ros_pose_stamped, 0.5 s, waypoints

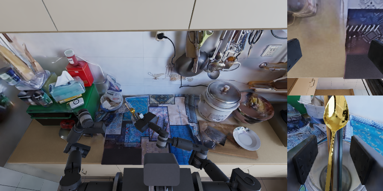R 520 120 125, 67 63 -38, 69 -73 0, 40. L 367 406 98, -3 -2 -100, -1 -100 2, 86. Camera -48 46 1062, 64 2 -77, 1 -100 -2
right_pose: {position: {x: 0.5200, y: 0.1201, z: 0.1246}, orientation: {x: -0.773, y: -0.307, z: -0.516, w: 0.204}}
right_gripper: {position: 0.0398}
left_pose: {position: {x: 0.3666, y: 0.4062, z: 0.0980}, orientation: {x: 1.000, y: -0.004, z: -0.014, w: 0.008}}
left_gripper: {position: 0.0860}

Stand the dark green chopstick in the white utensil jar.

right_pose: {position: {x: 0.4849, y: 0.0471, z: 0.1294}, orientation: {x: -0.848, y: -0.253, z: -0.446, w: 0.131}}
right_gripper: {position: 0.0401}
